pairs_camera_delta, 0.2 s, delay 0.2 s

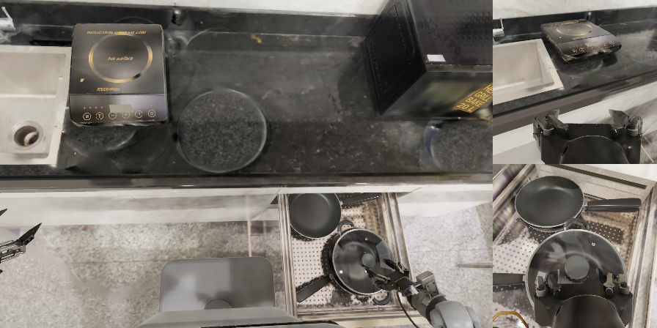R 427 336 1046, -30 -18 94, 91 -36 22, 67. L -511 123 710, 24 -49 84, 94 34 -7, 88. Camera 846, 9 -33 -94

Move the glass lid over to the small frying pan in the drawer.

R: position x=-3 y=-1 z=+9 rotation rx=-0.1 ry=+0.1 rz=+0.0 grip=-1
